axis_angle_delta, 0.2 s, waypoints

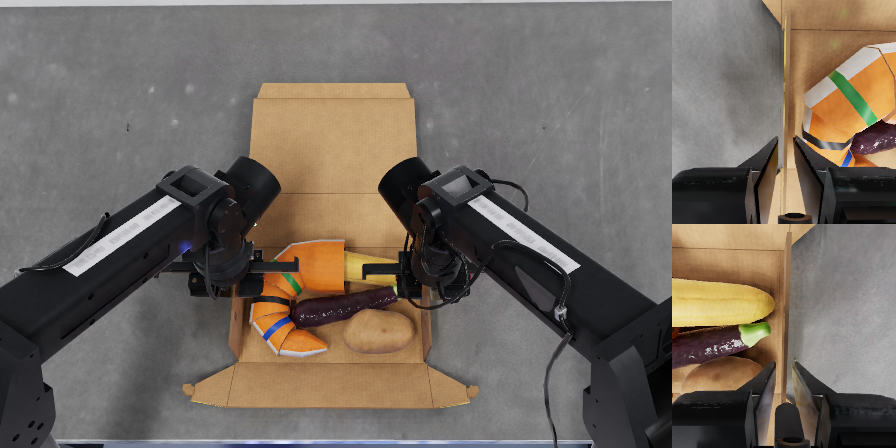R 287 -121 61, -2 -1 -100, 2 -100 1, 13. L 284 130 66, 0 0 -100, 2 -100 0, 14. Camera -15 -15 848, 46 2 -89, 2 -100 -1

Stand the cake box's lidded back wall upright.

right position: 0.5 0.0 2.7; rotation: 0.74 -0.48 0.48 1.5; gripper: 1.8
left position: 0.5 0.1 2.7; rotation: -0.55 -0.40 -0.73 1.3; gripper: 1.8
